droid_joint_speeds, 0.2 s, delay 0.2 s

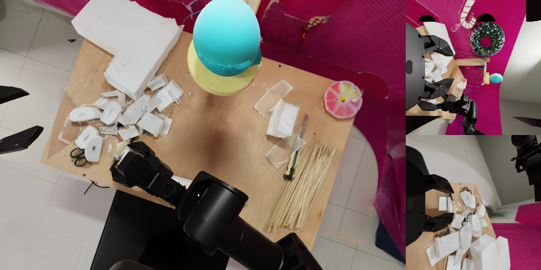R joints -13 -21 58 -126 -34 62 5, 199 181 43, 1 75 -66, 94 -24 -25, 66. L joints 64 31 49 -125 48 -7 -60, 262 329 251, 66 -73 -18, -74 -68 0, 74. Camera 309 -18 749, 3 2 -100, 32 -95 0

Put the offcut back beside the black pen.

[0.07, -0.15, -0.42, -0.56, -0.38, 0.49, -0.10, 0.39, 0.00, 0.00, 0.00, 0.00, 0.00, 0.00, 0.00, 0.31]
